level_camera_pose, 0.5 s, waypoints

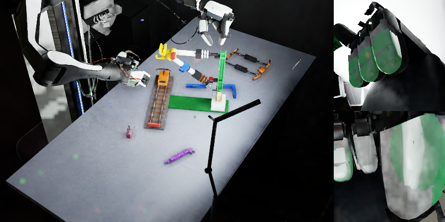R -126 1015 1216, 21 97 10, 41 0 -91, 12, tips 34 91 71, 35 53 75, 22 75 8, 38 73 -4, 53 71 -16. L 178 819 1198, -11 56 -82, 92 -27 -30, 23, tips 27 -98 78, 26 -48 80, 19 -74 16, 36 -73 4, 52 -73 -7. Camera 1044, 0 70 71, 100 0 0
R469754554521597510541500409012t500500500i500500500m500500500r500500500l500500500 L545705549489556418592473470023t500500500i500500500m500500500r500500500l500500500

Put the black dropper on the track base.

R471754554524597509540499409002 L545705549489556418592473470029t500501500
